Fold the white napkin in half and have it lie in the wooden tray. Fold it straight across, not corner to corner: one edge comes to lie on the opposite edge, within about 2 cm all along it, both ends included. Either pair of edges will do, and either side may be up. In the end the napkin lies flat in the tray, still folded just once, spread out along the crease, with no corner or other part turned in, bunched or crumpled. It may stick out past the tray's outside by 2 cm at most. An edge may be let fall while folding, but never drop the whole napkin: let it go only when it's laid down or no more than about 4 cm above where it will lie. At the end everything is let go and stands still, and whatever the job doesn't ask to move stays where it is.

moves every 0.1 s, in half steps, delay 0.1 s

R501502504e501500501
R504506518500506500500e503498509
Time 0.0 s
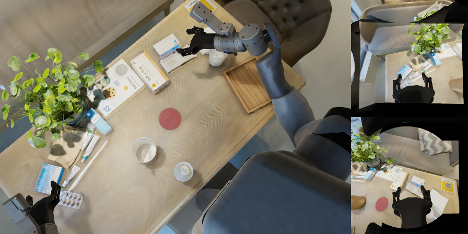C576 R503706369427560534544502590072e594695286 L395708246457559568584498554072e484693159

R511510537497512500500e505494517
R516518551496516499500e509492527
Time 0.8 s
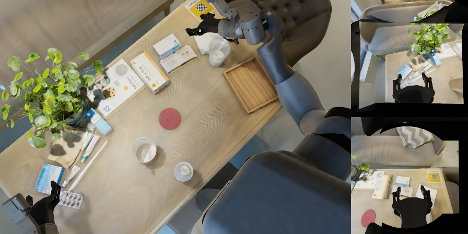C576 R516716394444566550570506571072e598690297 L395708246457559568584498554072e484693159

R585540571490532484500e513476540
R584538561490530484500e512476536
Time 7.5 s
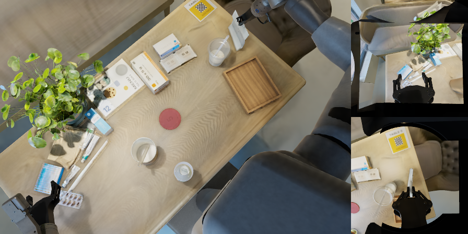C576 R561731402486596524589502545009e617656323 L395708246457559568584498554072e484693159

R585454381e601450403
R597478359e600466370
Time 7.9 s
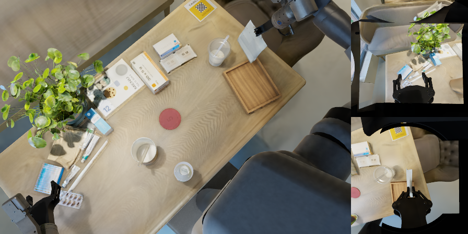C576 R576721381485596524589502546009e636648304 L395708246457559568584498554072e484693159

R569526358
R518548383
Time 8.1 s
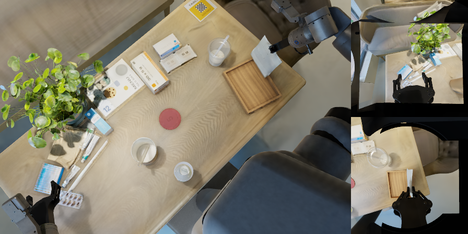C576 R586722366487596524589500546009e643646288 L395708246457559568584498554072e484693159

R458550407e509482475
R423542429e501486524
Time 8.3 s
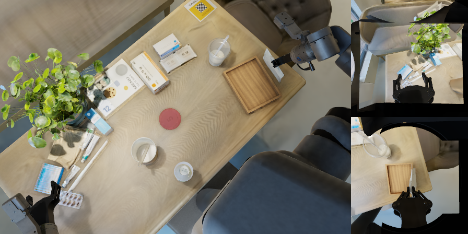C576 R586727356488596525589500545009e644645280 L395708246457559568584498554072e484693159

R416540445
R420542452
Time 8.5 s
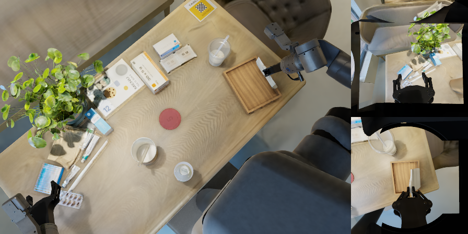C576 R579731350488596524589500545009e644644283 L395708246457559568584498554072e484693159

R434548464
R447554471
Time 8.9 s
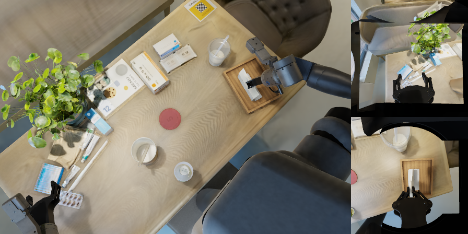C576 R567741343487596524589500546009e641648291 L395708246457559568584498554072e484693159

R483534491
R493512496
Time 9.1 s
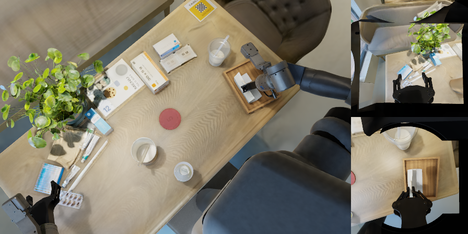C576 R565746342487596524589501546009e640649294 L395708246457559568584498554072e484693159

hold
hold
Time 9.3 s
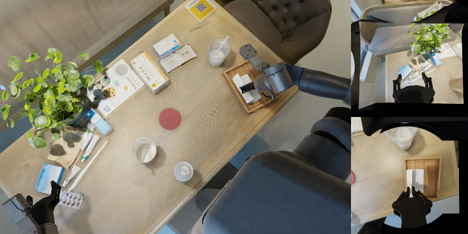C576 R564746341487596523589501546009e640650295 L395708246457559568584498554072e484693159

hold
hold
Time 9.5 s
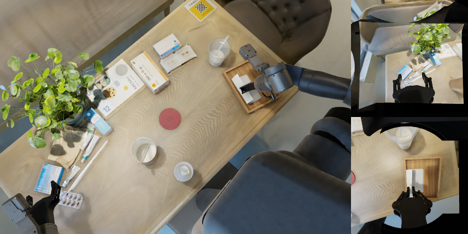C576 R564746341487596523589501546009e640650295 L395708246457559568584498554072e484693159

hold
hold
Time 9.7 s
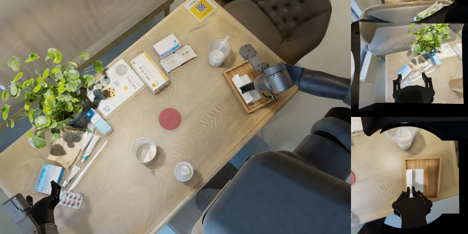C576 R564746341487596523589501546009e639650295 L395708246457559568584498554072e484693159

hold
R522506515
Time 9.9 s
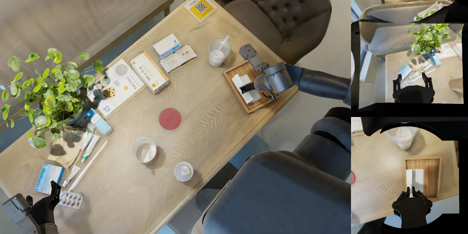C576 R564746341487596523589501546009e640650295 L395708246457559568584498554072e484693159

R545512526
R558524528500502497492
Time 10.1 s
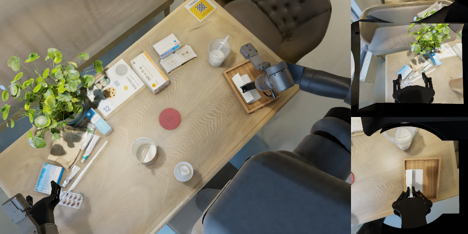C576 R565747342487596524588501547009e640649294 L395708246457559568584498554072e484693159

R552530522
R545534521
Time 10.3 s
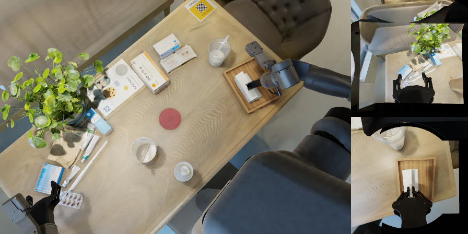C576 R571750346487596524588500547009e641648293 L395708246457559568584498554072e484693159

R542536521
R535530513
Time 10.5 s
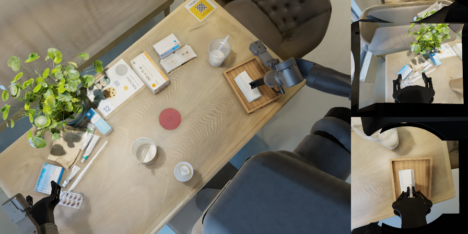C576 R576753349488596524589500546009e641647293 L395708246457559568584498554072e484693159

R527522508
R514510503
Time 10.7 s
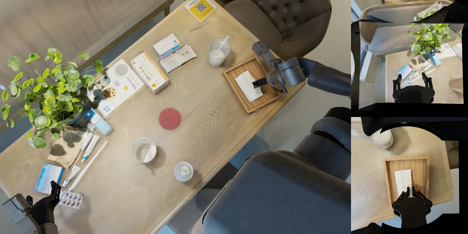C576 R579756350488596524589500546009e641647294 L395708246457559568584498554072e484693159

R506504500
hold
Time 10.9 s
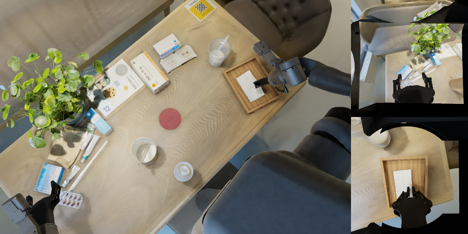C576 R580756350488596524589500546009e641647294 L395708246457559568584498554072e484693159

hold
hold
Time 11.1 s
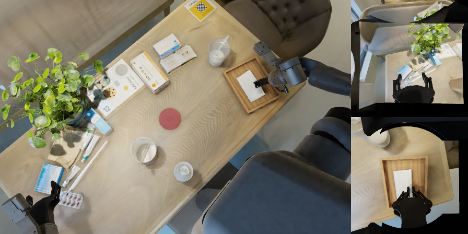C576 R580756350488596524589499546009e641647294 L395708246457559568584498554072e484693159

hold
R500500497500500500518
R500500497500500500518
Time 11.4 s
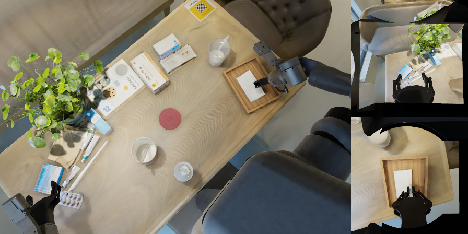C576 R580756350488596524589500546009e641647294 L395708246457559568584498554072e484693159

R499500499500500500515
hold
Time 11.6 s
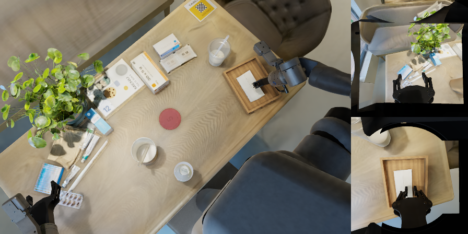C576 R580756350488596524589500546023e641647294 L395708246457559568584498554072e484693159

hold
hold
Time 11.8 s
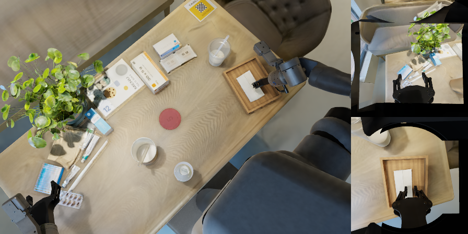C576 R580757350488596524589500546025e641647294 L395708246457559568584498554072e484693159

hold
R500482500
R500464500
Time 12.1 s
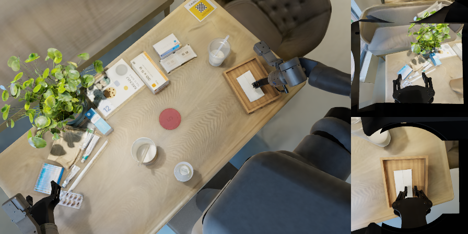C576 R580756350488596524589500546025e641646294 L395708246457559568584498554072e484693159

R516430496
R530406488
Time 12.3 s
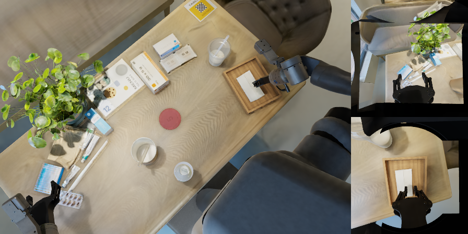C576 R580751350488596523589500546025e642645291 L395708246457559568584498554072e484693159

R533398488
R528398489e514488422
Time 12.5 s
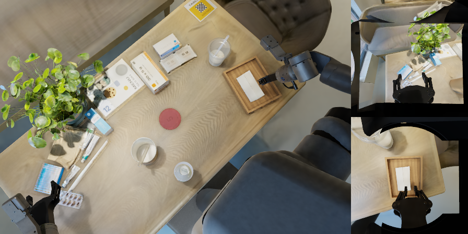C576 R583742348488596523589500546025e644641285 L395708246457559568584498554072e484693159

R516438496e507502449
R503478503
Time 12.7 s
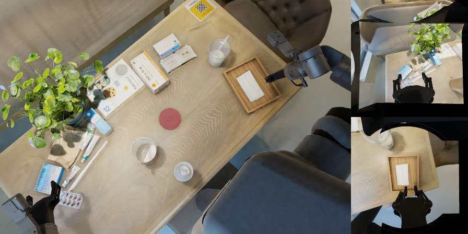C576 R586733347488597523589499546025e646640279 L395708246457559568584498554072e484693159

hold
hold
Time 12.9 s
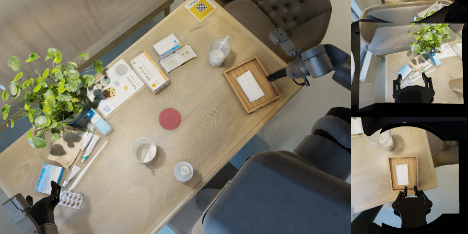C576 R586732347488596524589500546025e646640277 L395708246457559568584498554072e484693159

hold
hold
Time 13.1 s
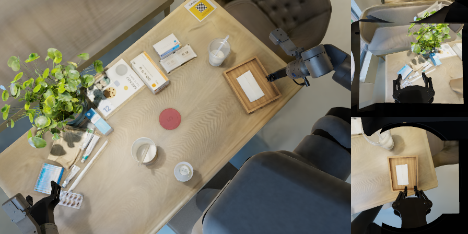C576 R586732347488596524589500546025e646640277 L395708246457559568584498554072e484693159

hold
hold
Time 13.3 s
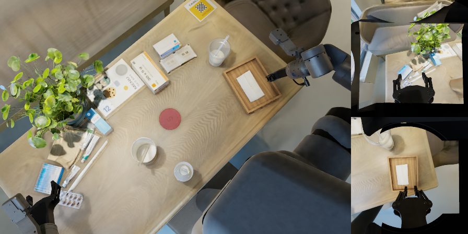C576 R586732347488596524589500546025e646640277 L395708246457559568584498554072e484693159

hold
hold
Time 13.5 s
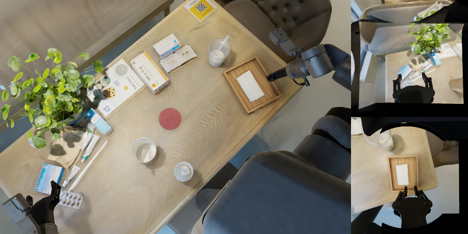C576 R586732347488596524589500546025e646640277 L395708246457559568584498554072e484693159

hold
hold
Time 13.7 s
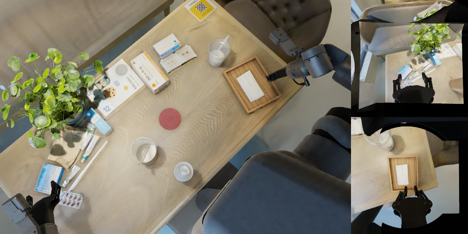C576 R586732347488596524589500546025e646640277 L395708246457559568584498554072e484693159

hold
hold
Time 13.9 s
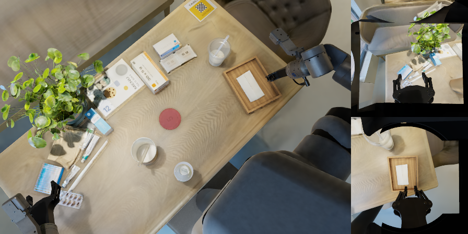C576 R586732347488596524589500546025e646640277 L395708246457559568584498554072e484693159

done
